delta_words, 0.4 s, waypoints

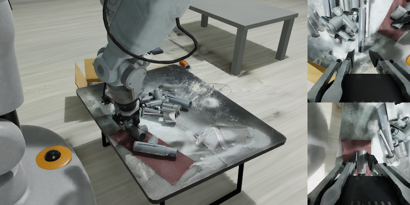R -65 542 695, 3 92 40, 74 -29 61, 26. L -83 493 832, 0 100 0, -43 0 -90, 41. Camera 823, 0 54 84, 100 0 0

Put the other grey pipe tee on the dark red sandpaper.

R right 0 open 11 L down 24 near 2 tipaway 0 open 1
